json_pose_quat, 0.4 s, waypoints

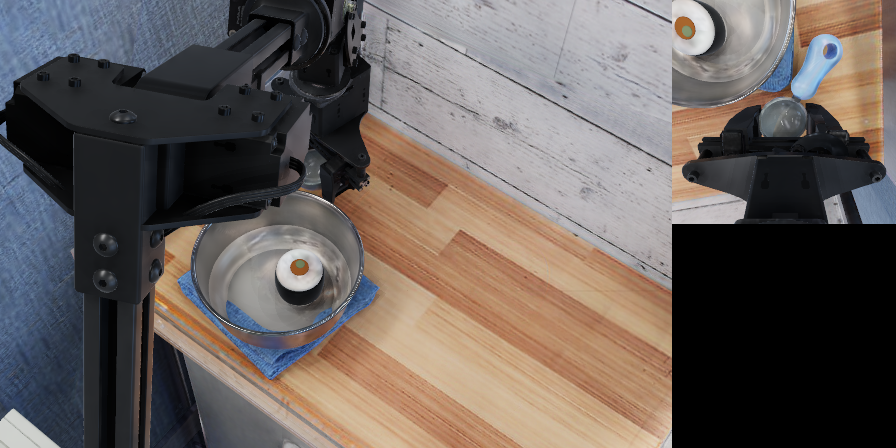R 338 162 40, -2 0 -100, 19 98 0, 35. Camera 5 -126 612, 44 35 -83, 63 -78 0
{"arm": {"position": [0.338, 0.162, 0.040], "rotation": [0.009, -0.096, -0.995, -0.002], "gripper": 0.035}}

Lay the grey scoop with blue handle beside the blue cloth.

{"arm": {"position": [0.333, 0.153, 0.069], "rotation": [0.012, -0.099, -0.995, 0.000], "gripper": 0.001}}
